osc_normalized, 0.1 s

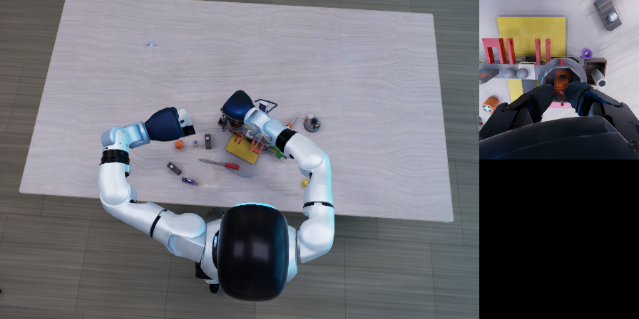R 372 43 116, -1 -4 -100, 45 89 -4, 9, tips -15 83 125, -14 99 123, -51 51 53. L 295 211 188, 26 -15 -95, 10 -98 18, 25, tips 2 67 126, 3 98 132, 43 43 56. Camera 31 27 996, 23 1 -97, 3 -100 0

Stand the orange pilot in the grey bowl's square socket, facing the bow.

[-0.001, 0.001, -0.003, 0.003, 0.005, 0.001, 1.00, 0.000, 0.000, 0.000, 0.000, 0.000, 0.000, 0.000, 0.000, 0.000, 0.000, 0.000, 0.000, 0.000, 0.000, 0.000, 0.37, 0.000, 0.000, 0.000, 0.000, 0.000, 0.000, 0.000, 0.000, 0.000]
